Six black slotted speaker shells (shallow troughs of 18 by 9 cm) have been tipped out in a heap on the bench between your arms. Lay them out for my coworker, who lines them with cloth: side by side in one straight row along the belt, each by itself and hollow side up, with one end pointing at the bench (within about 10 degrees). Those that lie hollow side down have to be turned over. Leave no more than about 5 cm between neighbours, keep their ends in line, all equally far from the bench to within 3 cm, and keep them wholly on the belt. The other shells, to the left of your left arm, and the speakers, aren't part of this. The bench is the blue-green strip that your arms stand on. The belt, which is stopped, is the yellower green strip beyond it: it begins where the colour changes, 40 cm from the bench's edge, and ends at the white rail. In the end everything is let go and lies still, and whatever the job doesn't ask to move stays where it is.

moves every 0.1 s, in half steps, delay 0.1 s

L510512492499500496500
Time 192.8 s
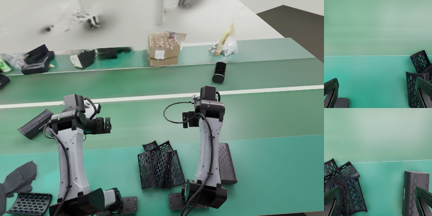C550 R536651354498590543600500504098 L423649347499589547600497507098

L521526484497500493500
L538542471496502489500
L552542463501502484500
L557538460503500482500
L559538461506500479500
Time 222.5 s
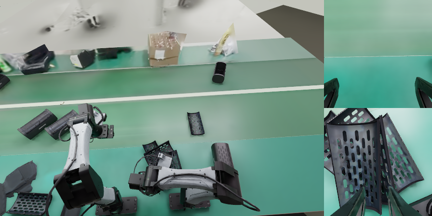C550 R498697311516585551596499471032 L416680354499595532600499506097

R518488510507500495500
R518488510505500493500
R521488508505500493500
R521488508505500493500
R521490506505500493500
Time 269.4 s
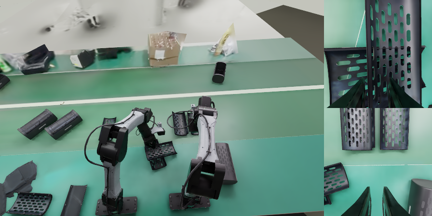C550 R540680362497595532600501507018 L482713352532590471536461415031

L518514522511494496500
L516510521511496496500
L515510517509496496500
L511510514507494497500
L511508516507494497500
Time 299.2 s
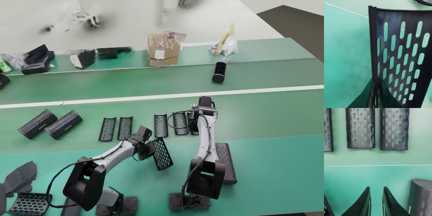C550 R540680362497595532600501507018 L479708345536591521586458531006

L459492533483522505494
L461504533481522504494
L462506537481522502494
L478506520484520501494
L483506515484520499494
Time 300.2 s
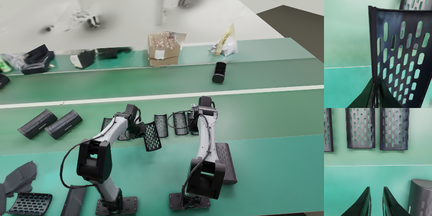C550 R540680362497595532600501507018 L467701366534593516590463521006

L497514493485510495494
L498516491483508495494
L497516495483508495494
L497514495485508495494
L497514495485508495494
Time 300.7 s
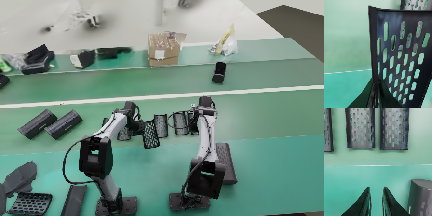C550 R540680362497595532600501507018 L465700369534593515591463519006

L500516490485508495494
L502518488485506495494
L505520483485506495494
L506522481483506495494
L505520483485506495494
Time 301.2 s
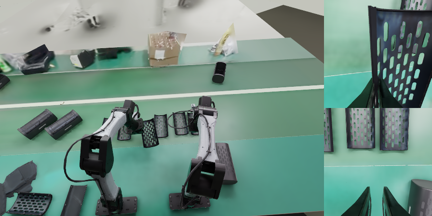C550 R540680362497595532600501507018 L464700370534593514591464518006

L505520483485504495494
L505518485487504495494
L502510488491502496494
L501502494
hold
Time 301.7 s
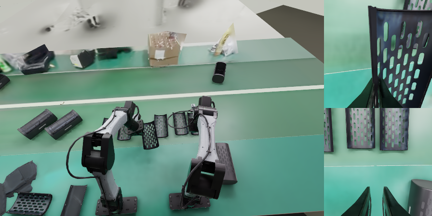C550 R540680362497595532600501507018 L465703368537593507591463518006

hold
hold
hold
hold
R490508510498500498514 L493504513
R480514520497500493514 L487508526500502500494
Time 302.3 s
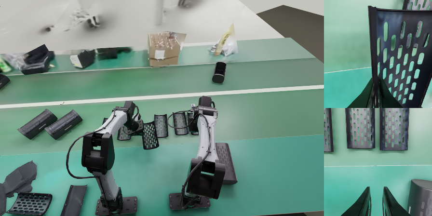C550 R540680362497595532600501506024 L465702368537593507591462518006

R462524537496502489508 L476516550500506502494
R447528551497502483500 L467522563500508502494
R449524553500504482500 L468522559500510502494
R454518560504508480500 L467524555498512502494
R456510567506510481500 L467522555498512502494
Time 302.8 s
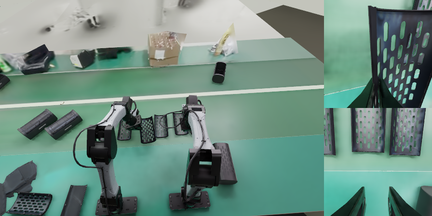C550 R530689368503597525599495510031 L459706381537593507592463516006

R451504574508510479500 L466524561498514502494
R467494557509510483500 L475520534496510501494
R467498555507510483500 L479530522493510503494
R465500556507510483500 L484538517491512502494
R452508568506508479500 L481548533493512503494
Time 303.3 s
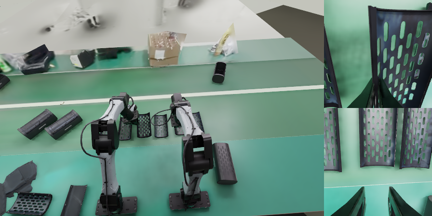C550 R521693379512596525599485507031 L454710393536593505593463510006

R463504546503506484500 L482540519493510503494
R467510544503506482500 L485540503493506503494
R474514548502508478500 L491536494494506501494
R471522553501508476500 L494540499498506502494
R475518536498504479500 L496538501
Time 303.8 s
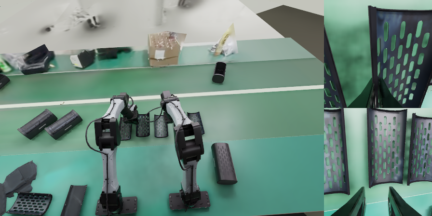C550 R513700391521594526597476506031 L452716396536593502593464506006

R488518520498504479500 L496532501
R501512515500506482500 L497524504
R503514517500506482500 L497522504
R503516515497504483500 L497522504
R502512513499502484500 L497524504
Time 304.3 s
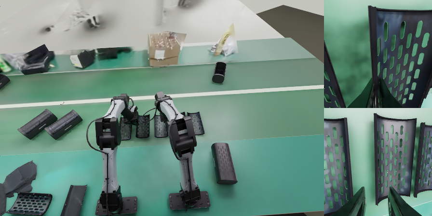C550 R511707395529593523595469505031 L452718396536593501593464506006

R500504510501502486500 L497524504
R498496508500502488500 L498524502
R500496510502502490500 L498524502
R502498509502500490500 L498524502
R503502505500500490500 L498524500
